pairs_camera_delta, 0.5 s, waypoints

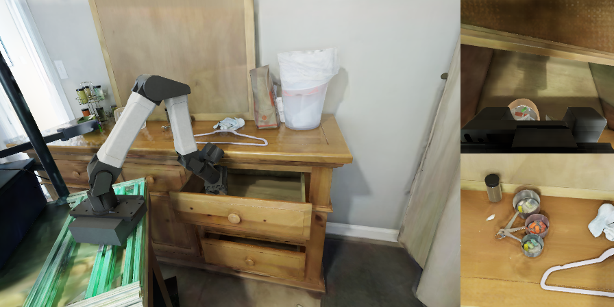R -30 166 905, 40 41 82, 92 -16 -37, 36. Camera 385, -10 -89 -44

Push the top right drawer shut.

position x=-8 y=-54 z=-30 rotation rx=+1.0 ry=-0.1 rz=+0.0 grip=-1
